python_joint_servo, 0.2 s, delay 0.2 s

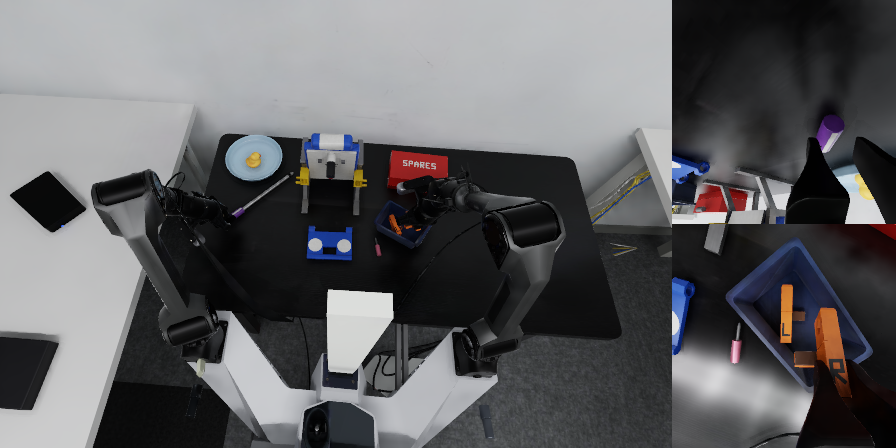R joints 16 107 -53 1 29 -5, 329 -196 106, 21 8 -97, 35 -94 0, 13. L joints 23 121 -50 -69 31 -53, 358 340 44, 36 -35 -86, 69 72 -1, 33. Camera -150 14 988, 46 1 -89, 5 -100 2
right.servo_j([0.287, 1.860, -0.929, 0.020, 0.501, -0.093])
right.gripper.move(0.013)
left.servo_j([0.409, 2.115, -0.875, -1.201, 0.537, -0.922])
left.gripper.move(0.033)

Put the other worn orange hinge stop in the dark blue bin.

right.servo_j([0.298, 1.966, -0.905, 0.026, 0.360, -0.082])
right.gripper.move(0.007)
left.gripper.move(0.034)
